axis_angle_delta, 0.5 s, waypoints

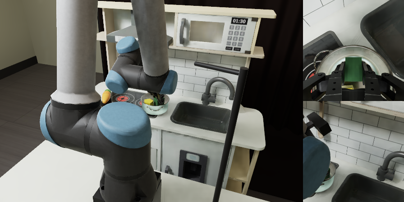R 434 66 48, 41 -27 -87, -56 -83 -1, 25. Camera -379 -203 520, 82 30 -49, 35 -94 1

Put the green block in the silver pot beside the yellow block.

position: -0.2 0.0 -0.8; rotation: -0.31 0.73 -0.60 0.5; gripper: 4.0
